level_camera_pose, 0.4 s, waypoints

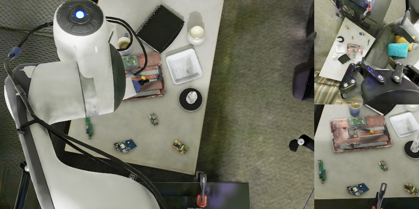R -176 820 171, -18 98 -10, -92 -20 -33, 88. Camera 1470, 0 99 15, 100 0 0
R456705293482598490408480467088

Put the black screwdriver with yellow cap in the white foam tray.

R457741329488599492419485443088
